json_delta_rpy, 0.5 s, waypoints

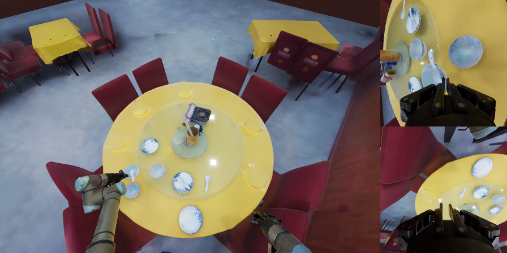R 369 -303 407, 46 1 -89, -1 100 0, 19. L 573 516 118, 38 -39 -84, -61 58 -54, 6. Camera 312 24 1224, 55 3 -83, 5 -100 0

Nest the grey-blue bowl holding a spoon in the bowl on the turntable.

{"left": {"position": {"x": -123.7, "y": -4.5, "z": -19.2}, "rotation": {"roll": -1.6, "pitch": -2.7, "yaw": -6.0}, "grip": 0.00}}
